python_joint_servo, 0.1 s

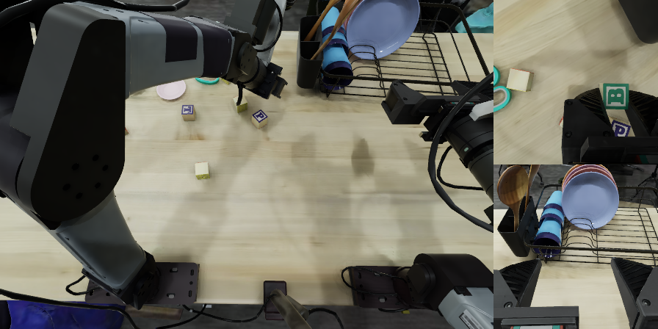R joints 1 35 22 -3 0 0, 309 -244 221, 97 1 -25, 1 -100 0, 92. L joints -27 109 73 -18 4 4, 436 15 75, 49 -32 -81, -54 -84 1, 29. Camera 20 56 526, 41 1 -91, 2 -100 0
right.servo_j([0.011, 0.603, 0.391, -0.046, -0.003, 0.004])
right.gripper.move(0.092)
left.servo_j([-0.467, 1.903, 1.277, -0.316, 0.070, 0.076])
left.gripper.move(0.029)

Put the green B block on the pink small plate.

left.servo_j([-0.365, 1.839, 1.260, -0.379, 0.114, 0.144])
left.gripper.move(0.022)
